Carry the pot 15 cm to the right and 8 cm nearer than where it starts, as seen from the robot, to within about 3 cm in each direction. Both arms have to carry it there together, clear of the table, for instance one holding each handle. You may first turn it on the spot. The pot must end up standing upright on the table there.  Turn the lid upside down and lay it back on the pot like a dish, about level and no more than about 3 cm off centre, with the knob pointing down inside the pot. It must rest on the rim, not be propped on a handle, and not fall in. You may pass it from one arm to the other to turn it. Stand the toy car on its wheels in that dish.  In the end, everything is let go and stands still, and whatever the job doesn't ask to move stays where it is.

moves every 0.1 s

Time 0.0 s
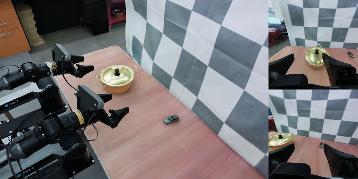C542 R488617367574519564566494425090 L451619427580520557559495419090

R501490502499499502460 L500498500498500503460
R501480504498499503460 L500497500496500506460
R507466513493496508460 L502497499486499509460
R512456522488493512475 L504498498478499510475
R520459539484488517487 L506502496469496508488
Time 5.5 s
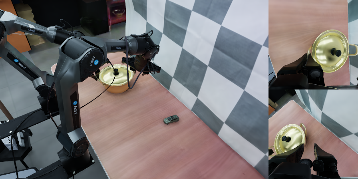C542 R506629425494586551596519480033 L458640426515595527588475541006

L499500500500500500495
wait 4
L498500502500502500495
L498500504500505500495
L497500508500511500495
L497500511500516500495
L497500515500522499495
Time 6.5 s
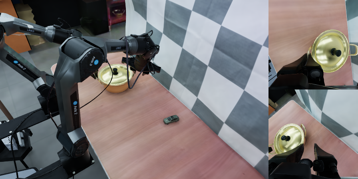C542 R506629425494586551596519480033 L456640429517595526592475531006

L498500518499525499495
L500500519499527499495
L502500519499528499495
L505500518499526499495
L508498518500524498495
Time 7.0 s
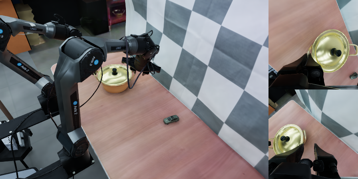C542 R506629425494586551596519480033 L454640436524595519597476501006

L509498515500518498495
L508498511500513498495
L506500506499507499495
L505500503499504499495
L505500502
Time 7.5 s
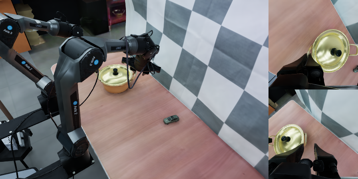C542 R506629425494586551596519480033 L455640439527595514596475484006

L504500501
L504500501
L504500501
L504500501
L503500501
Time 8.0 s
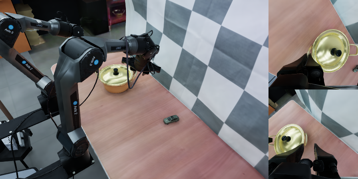C542 R506629425494586551596519480033 L456640440527595513595475483006

L502500500
hold
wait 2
R497504507500498500500
R495509515500497500500
R493513520500496500500
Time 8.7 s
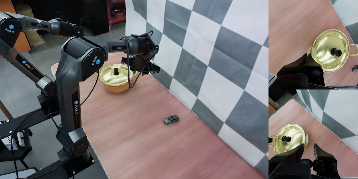C542 R505631427492586550597519482033 L456640440528595513595474484006

R494514520500497500500
R496512518501498499500
R498510515
R499505511501499498500
R501504509
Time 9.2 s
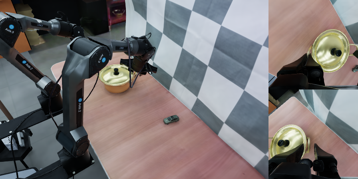C542 R503636432490586549597520485033 L456640440528595513595474484006

R501504507
R501506507
R501507507
R500508507
R500507506
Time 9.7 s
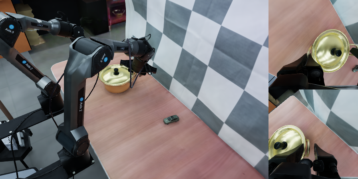C542 R503638434490587549597519486033 L456640440528595513595474484006

R501504505
R501502503
hold
hold
hold
hold
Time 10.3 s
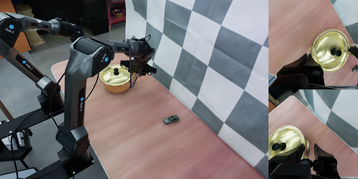C542 R503639435490586549597519486033 L456640440528595513595474484006

hold
R500500501500500500468
R499500500500500500468
R499500500500500500481
R501500499500501500492
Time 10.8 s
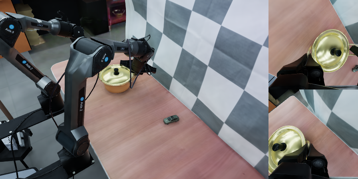C542 R503639435491586550597518487008 L456640440528595513595474484006

R501500499500501500493
R501500499500501501493
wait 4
R499496500 L500495500
R499491500 L500491500
R500482498500501500493 L500482500500501500495
R501474495500503500493 L502474500501502500495
R503471487501507499493 L504473499502506499495
R504474480501511499493 L506476497502510498495
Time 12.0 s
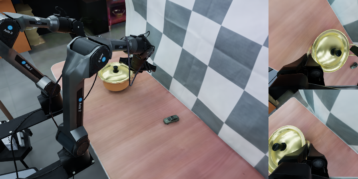C542 R502634433491587549597519483008 L456634439527596511595476480006

R504482470501515499493 L508484494502515498495
R504489464501518499493 L510490492501517499495
R503493462501520499493 L512494492501518499495
R503493462501520499493 L513495492501519499495
R503494463501520498493 L515496491501519498495
